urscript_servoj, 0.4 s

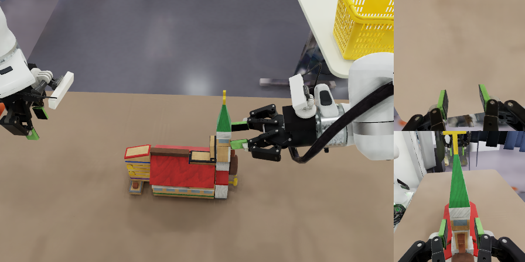R joints 14 -5 -4 -140 87 110 -132, 452 -98 214, 3 97 -26, 100 -3 -1, 46. L joints -60 -26 46 -129 20 110 68, 461 348 216, 1 0 -100, -100 2 -1, 52. Camera 12 -32 778, 62 3 -78, 4 -100 0
servoj([0.2362, -0.0907, -0.0623, -2.4397, 1.5265, 1.9136, -2.3066]) # right
rq_move(122) # right
servoj([-1.0482, -0.4604, 0.8020, -2.2483, 0.3499, 1.9207, 1.1949]) # left
rq_move(102) # left

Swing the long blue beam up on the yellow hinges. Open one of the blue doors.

servoj([0.2154, -0.1457, -0.0768, -2.4472, 1.4507, 1.9156, -2.0321]) # right
rq_move(121) # right
servoj([-1.0961, -0.4092, 0.7658, -2.2222, 0.3045, 1.9231, 1.1333]) # left
rq_move(104) # left
